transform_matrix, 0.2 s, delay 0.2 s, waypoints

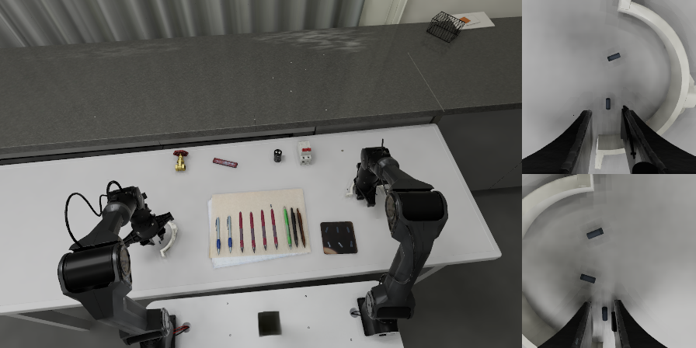R 350 -328 12, 1 0 -100, -100 1 -1, 12. L 249 313 40, 0 0 -100, 51 -86 0, 21. Camera -109 9 942, 52 -2 -85, -8 -100 -2
right matrix: -0.006 -1.000 0.007 0.350 -1.000 0.006 -0.005 -0.328 0.005 -0.007 -1.000 0.012; gripper: 0.012
left matrix: 0.861 0.508 0.003 0.249 0.508 -0.861 0.003 0.313 0.004 -0.001 -1.000 0.040; gripper: 0.021

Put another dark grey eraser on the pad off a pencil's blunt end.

right matrix: -0.003 -1.000 -0.003 0.348 -1.000 0.003 -0.003 -0.328 0.003 0.003 -1.000 0.010; gripper: 0.000
left matrix: 0.863 0.505 0.004 0.249 0.505 -0.863 0.003 0.313 0.005 -0.001 -1.000 0.040; gripper: 0.022
